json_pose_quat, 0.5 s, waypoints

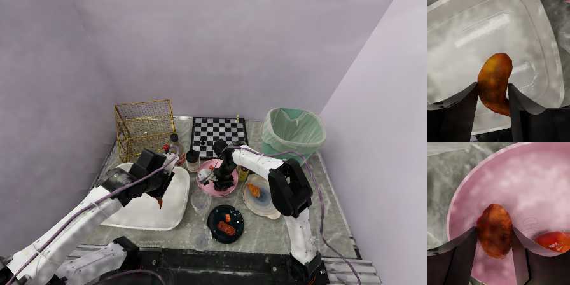R 310 -18 25, -23 35 -91, 86 50 -2, 42. L 221 219 168, 54 -10 -84, -42 -89 -16, 37. Camera -75 20 809, 63 1 -77, 4 -100 3
{"right": {"position": [0.310, -0.018, 0.025], "rotation": [0.191, -0.489, -0.845, -0.097], "gripper": 0.042}, "left": {"position": [0.221, 0.219, 0.168], "rotation": [0.016, -0.930, 0.230, -0.285], "gripper": 0.037}}

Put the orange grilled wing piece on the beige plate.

{"right": {"position": [0.294, -0.047, 0.099], "rotation": [0.185, -0.512, -0.832, -0.106], "gripper": 0.038}, "left": {"position": [0.222, 0.219, 0.168], "gripper": 0.033}}
